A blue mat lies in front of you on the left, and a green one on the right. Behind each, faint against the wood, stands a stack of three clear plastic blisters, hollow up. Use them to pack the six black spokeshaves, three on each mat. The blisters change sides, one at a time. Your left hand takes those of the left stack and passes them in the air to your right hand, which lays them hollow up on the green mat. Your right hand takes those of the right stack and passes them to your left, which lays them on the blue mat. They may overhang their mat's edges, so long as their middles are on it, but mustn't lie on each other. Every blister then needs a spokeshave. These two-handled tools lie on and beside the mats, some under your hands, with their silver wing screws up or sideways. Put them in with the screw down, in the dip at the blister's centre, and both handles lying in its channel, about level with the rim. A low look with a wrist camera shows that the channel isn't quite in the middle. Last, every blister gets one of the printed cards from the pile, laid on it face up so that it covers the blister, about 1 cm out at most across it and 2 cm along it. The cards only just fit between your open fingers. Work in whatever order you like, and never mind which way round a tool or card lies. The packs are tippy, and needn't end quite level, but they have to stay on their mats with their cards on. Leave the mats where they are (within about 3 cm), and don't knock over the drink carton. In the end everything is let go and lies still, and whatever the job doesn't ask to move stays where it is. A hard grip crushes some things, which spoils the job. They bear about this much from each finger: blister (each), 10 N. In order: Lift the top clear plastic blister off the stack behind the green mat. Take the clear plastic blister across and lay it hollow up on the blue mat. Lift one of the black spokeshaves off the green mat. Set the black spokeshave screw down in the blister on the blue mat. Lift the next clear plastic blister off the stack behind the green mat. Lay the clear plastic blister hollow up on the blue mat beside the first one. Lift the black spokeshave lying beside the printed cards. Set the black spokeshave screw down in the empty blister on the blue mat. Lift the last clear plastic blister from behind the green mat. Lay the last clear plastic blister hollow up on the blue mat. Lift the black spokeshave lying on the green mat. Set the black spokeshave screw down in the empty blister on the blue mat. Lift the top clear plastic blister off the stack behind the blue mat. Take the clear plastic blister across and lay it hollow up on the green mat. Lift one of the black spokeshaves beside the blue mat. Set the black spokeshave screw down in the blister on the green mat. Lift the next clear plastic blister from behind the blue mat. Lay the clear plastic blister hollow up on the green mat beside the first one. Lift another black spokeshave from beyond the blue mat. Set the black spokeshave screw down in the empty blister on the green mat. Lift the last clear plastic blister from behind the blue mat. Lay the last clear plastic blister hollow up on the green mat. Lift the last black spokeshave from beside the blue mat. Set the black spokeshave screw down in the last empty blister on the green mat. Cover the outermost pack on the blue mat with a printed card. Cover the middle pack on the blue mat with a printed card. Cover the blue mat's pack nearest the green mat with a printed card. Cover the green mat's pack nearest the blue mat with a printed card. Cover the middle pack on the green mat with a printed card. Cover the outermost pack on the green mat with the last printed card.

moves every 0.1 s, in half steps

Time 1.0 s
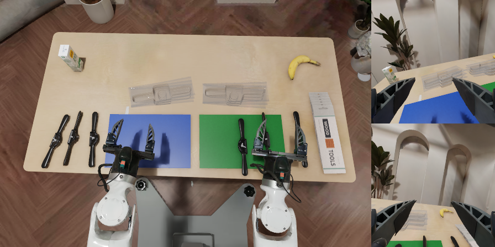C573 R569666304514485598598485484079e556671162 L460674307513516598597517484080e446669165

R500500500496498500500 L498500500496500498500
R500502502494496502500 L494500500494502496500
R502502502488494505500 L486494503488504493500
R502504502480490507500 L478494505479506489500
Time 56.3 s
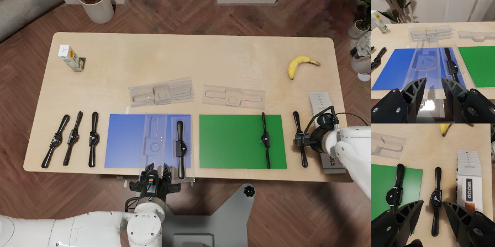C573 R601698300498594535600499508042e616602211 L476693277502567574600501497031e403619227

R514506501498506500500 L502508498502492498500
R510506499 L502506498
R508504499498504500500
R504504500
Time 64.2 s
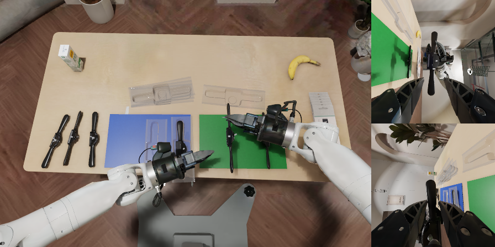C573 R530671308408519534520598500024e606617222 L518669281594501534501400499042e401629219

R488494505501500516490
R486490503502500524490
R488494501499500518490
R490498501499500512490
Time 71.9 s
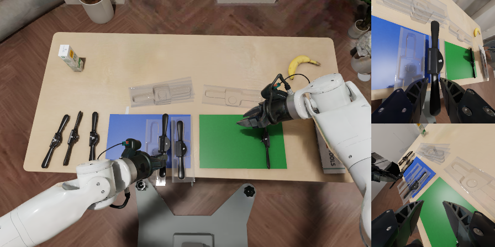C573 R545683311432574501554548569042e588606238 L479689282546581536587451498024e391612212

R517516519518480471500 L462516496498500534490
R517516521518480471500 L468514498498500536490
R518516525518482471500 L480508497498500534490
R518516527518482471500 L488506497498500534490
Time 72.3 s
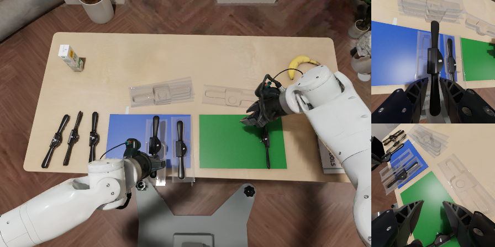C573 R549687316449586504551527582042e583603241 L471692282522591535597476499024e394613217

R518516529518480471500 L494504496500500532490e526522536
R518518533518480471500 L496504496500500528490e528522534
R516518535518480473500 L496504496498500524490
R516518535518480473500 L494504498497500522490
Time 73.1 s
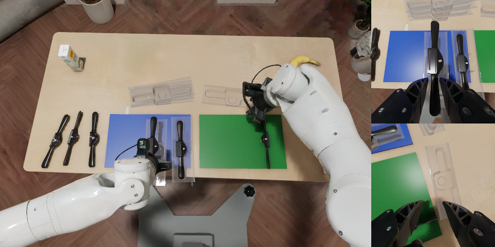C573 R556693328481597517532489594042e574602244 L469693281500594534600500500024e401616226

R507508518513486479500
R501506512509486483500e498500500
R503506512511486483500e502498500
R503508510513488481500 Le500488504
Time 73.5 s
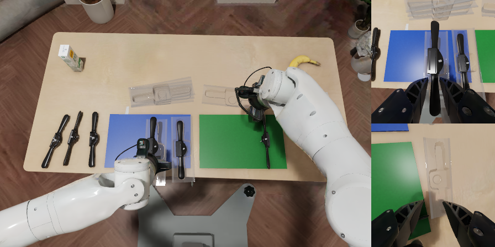C573 R557694331493597525520477595042e573600244 L469693281500594534600500500024e401616226

R506506506509488481500 Le500486506
R505504508513486479500
R505506510516482473500
R500504502509488483500
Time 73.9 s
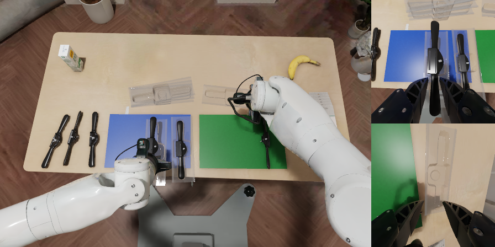C573 R558696333505594533506467594042e573598245 L469693281500594534600500500024e401615226

R498500500502496496500
hold
hold
hold
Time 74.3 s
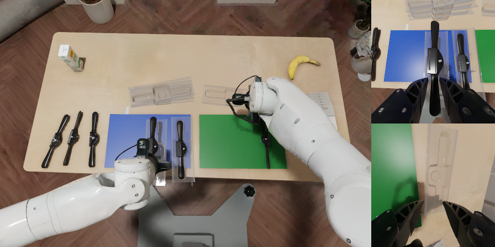C573 R558696333505594534505466594042e572598245 L469693281500594534600500500024e401615226

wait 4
R500506500 L500506500
R500512500 L500510498502502500490
R498528500498504502500 L498522496
R498540502496508502500 L495530492502500500490
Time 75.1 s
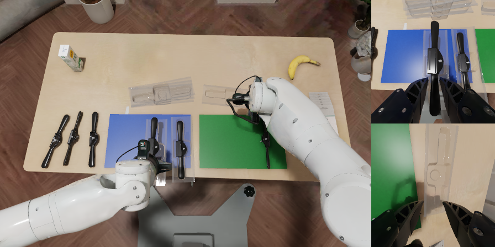C573 R559698334506594533507466594042e571600245 L469696281501594535600500499024e401615226

R496530498496504502500 L495520492
R494528498498502502500 L496518494
R496526502 L496518496
R494528500498504502500 L496520494502500502490
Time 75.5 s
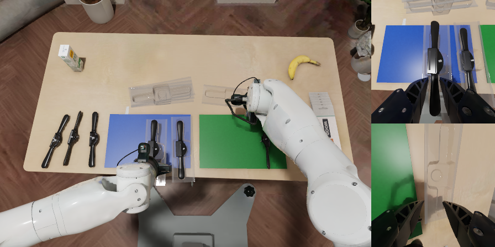C573 R558703334506594532510467594042e568605245 L469699280500593536600500499024e401617225

R494520498 L498512498
R496516500 L500512496
R498516500 L500512500
R498514500 L498510498
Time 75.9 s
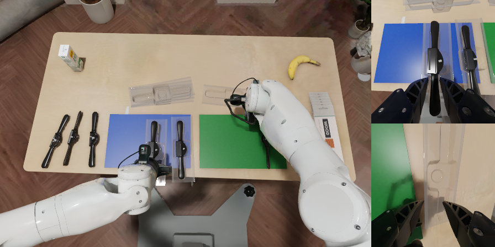C573 R558706335506595532511467594042e566608246 L469701280500593536600500499024e401618225

R498514498 L500508500
R498514500 L500510500
R498514500 L500510500
R498514500 L498510500
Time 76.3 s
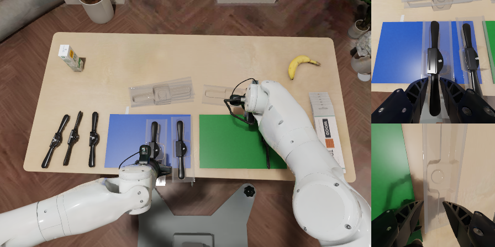C573 R558707335505595532511467594042e565611246 L469703280500593536600500499024e401618226

R498510498 L498506500
R500508498 L498504498
R500504498
R500504496
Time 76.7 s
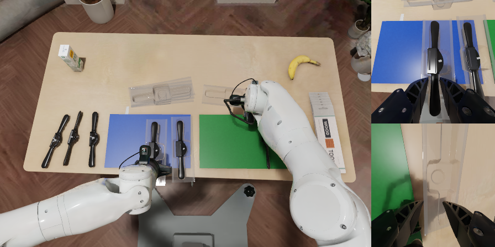C573 R558708336505595532511468594042e564612245 L469704280500593536600500499024e401618226

R500504496
hold
hold
hold
hold
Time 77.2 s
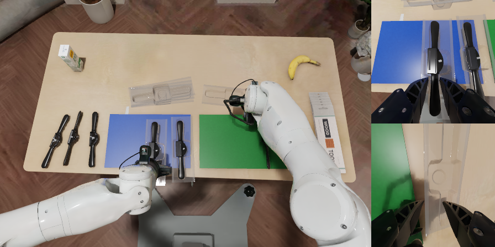C573 R558708335505595532511468594042e564612245 L469704280500593536600500499024e401618226

hold
R498500500500500500485 L500500500500500500540
R498500500500500500485 L500500500500500500540
R498500500500500500491 L500500500500500500534
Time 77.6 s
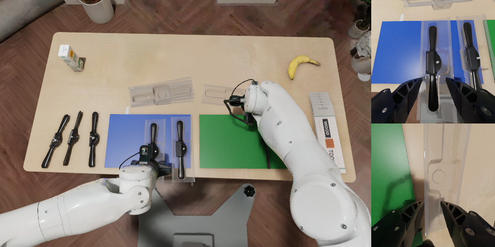C573 R558709335505595532511468594031e564612245 L469704280500593536600500499056e401618226

L500500500500500500514
hold
hold
R498500500500500500507
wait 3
L500494498
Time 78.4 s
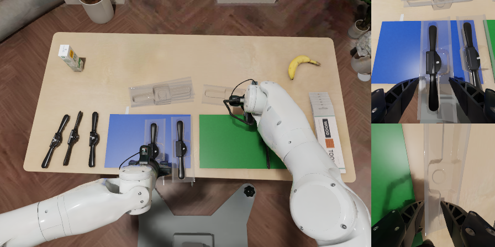C573 R558708335505595532511468594031e564612245 L469704279500593536600500499064e401618225

L500486498
R500498500 L502470496500502500500
R500494500 L502458494500504500500
R500482500 L508452499500512498500
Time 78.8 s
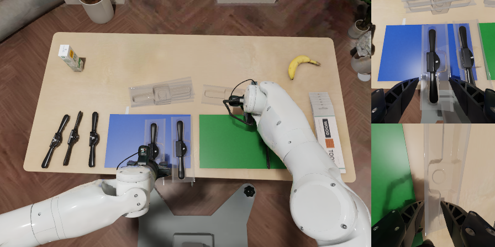C573 R558708335506595531511468594031e565611246 L469698278501593536600500496064e400616225

R502470502 L512452503502520498500
R504452504 L515456509504528498500
R504440502 L519464513502532498500
R498436498 L517466517502534498500
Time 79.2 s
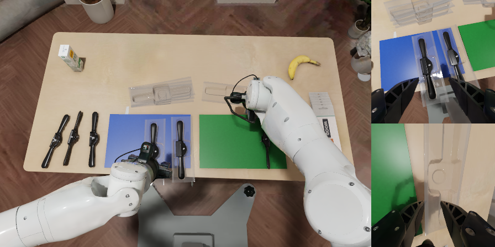C573 R558700334506595531511468594031e568604246 L473690279511593535597498475064e398612223

R494440494500500502500 L517466517504534498500
R483454483500498506500 L517468517504534498500
R478466471501498508500 L519468517504534498500
R472476462501496510500 L515468519504534498500
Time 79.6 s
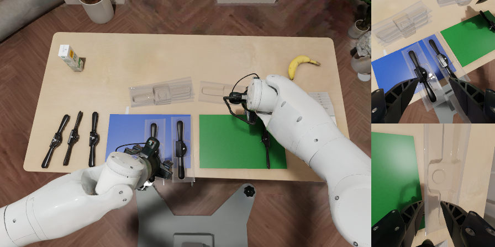C573 R553692330501595531511469594031e574595244 L477683282522592533586497450064e397610222

R467480460503496510500 L515468517504534498500
R467482458501498510500 L515468517502534500500
R465484458499498510500e541488483 L517468517502534500500
R465484458501498510500e541492481 L519466519504534498500
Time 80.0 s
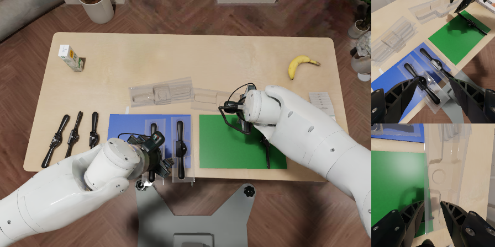C573 R546690321495595532511469594031e581590241 L481677285531591527570497429064e397607223

R463486456501498510500 L519468517504534498500
R465486454501496510500 L519468517502534498500e509462517
R465484458501496510500 L519468517502534498500e513452521
R467486456501498510500 L515466521504534500500
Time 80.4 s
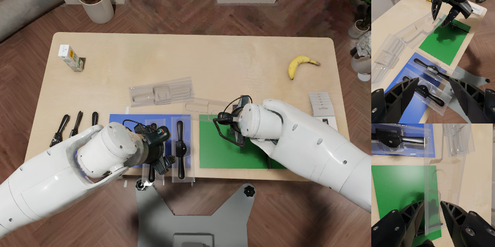C573 R538688312488594532511470595031e587589238 L486671287539590519549497413064e399602227

R465484458501498510500 L517468519504534498500
R465484456501496510500 L517468517504534498500
R465486458501496510500 L515470517504534500500
R465486456501498510500 L517468517504534500500e528456526
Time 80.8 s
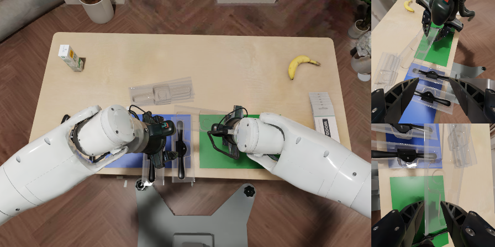C573 R531685303481593532511470595031e592588235 L490665290545589510524498403064e403595231

R465486456501498510500e525510484 L517468517502534500500e532458526
R465486458501496510500e525512486 L515468521504534500500
R470492462499498508500 L515472519504530498500
R480496471 L509482513502520500500
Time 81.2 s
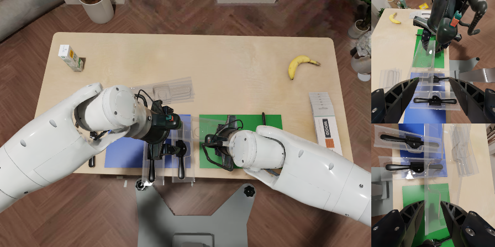C573 R524683296475592531511470595031e595589233 L493659292547588500501500400064e408590235

R483494477500498506500 L503494508500506502500
R485494479500498506500
R487496479
R491498487
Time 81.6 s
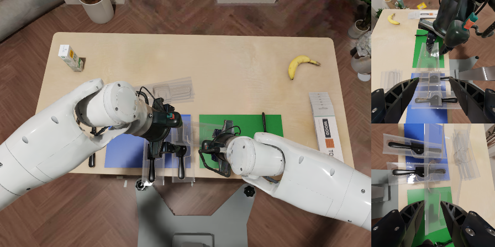C573 R521682292472591531511471595031e597590232 L493659293547588499499500400064e410589236

R493498488500500504500
R493498488
R493498490
R494498492
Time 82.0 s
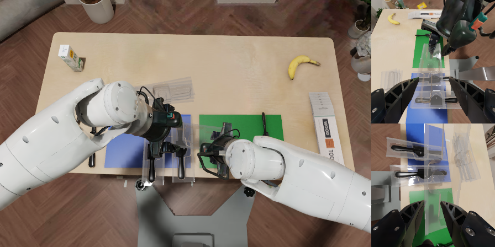C573 R520681291471590532512470595031e597590232 L493659293547589500499500400064e410589236

R494498492500498502500
R493500488
R493498490
R496498494
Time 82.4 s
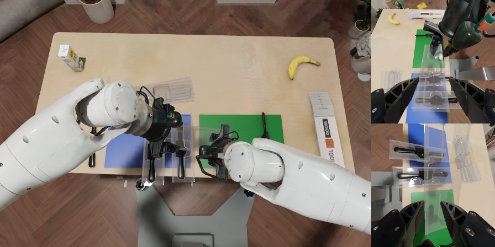C573 R519681289470590531511470595031e597590231 L493659293547589500499500400064e410589236

hold
hold
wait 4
L502502496500500500482
L501506492502502500482
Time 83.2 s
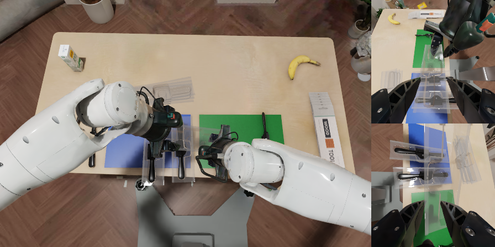C573 R518681289470590531511471595031e597590231 L494659293547589500499500400052e409589236

L499518484502502500490
L497528480
L497520484
L497518488
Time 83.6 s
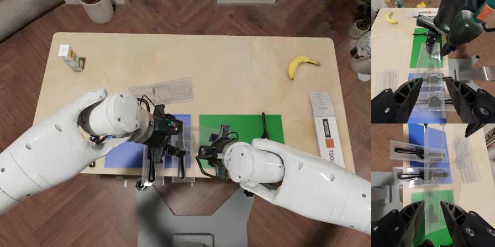C573 R518681289470590531511471595031e597590231 L494662290547588500499501400046e408590235

L495520492500500502500
L495520490
L494516494
L492516499
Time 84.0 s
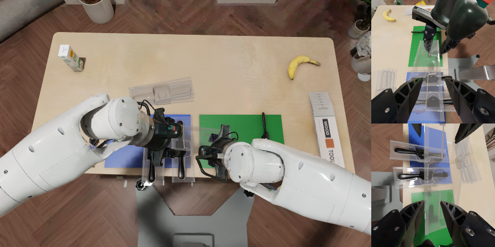C573 R518681289470590531511471595031e597590231 L493666289546589500499501400046e407591235

L494512498
L496510498
L496510500
L494512500
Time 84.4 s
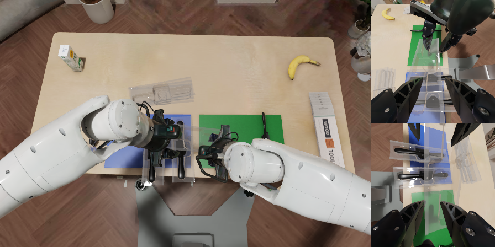C573 R518681289470590531511471595031e597590231 L492667288546589500499501400046e407592234

L494512500
L496508500
L496504500
hold
